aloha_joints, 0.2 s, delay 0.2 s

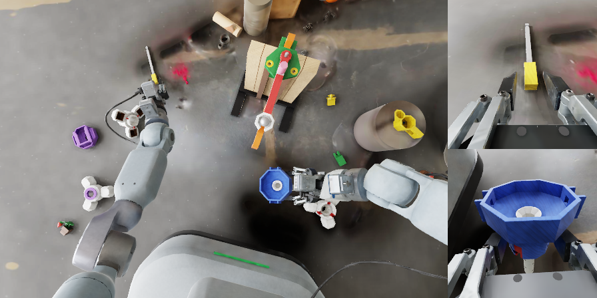R joints 10 42 -98 97 40 3 -30, 263 -71 177, -21 61 -76, 97 21 -10, 58. L joints 54 -75 -22 -44 -31 -8 -17, 538 448 14, 74 40 -54, 48 -88 0, 36. Camera 289 69 967, 5 7 -100, 23 -97 -5
[0.946, -1.307, -0.390, -0.764, -0.546, -0.140, -0.289, 0.36, 0.172, 0.729, -1.703, 1.686, 0.694, 0.046, -0.522, 0.57]

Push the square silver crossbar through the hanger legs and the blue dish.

[0.916, -1.287, -0.329, -0.717, -0.604, -0.167, -0.285, 0.00, 0.172, 0.729, -1.703, 1.686, 0.694, 0.046, -0.522, 0.17]
